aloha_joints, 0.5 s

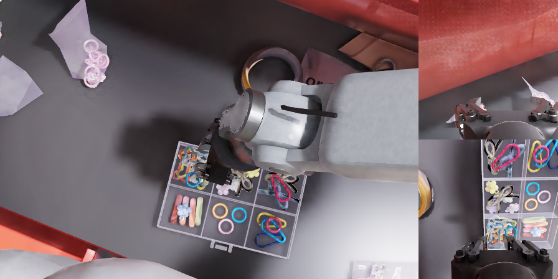R joints 36 76 -108 109 -99 26 -1, 281 65 40, -5 33 -94, -99 -14 0, 30. L joints 97 -67 -89 -116 -5 29 72, 300 454 204, 75 -29 -59, -40 -92 -5, 89. Camera 118 -14 1052, 19 7 -98, 36 -93 0
[1.688, -1.164, -1.549, -2.024, -0.085, 0.502, 1.252, 1.00, 0.621, 1.331, -1.891, 1.907, -1.728, 0.449, -0.025, 0.34]

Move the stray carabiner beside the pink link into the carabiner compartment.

[1.688, -1.164, -1.549, -2.024, -0.085, 0.502, 1.252, 1.00, 0.603, 1.326, -1.876, 1.896, -1.740, 0.463, -0.019, 0.27]
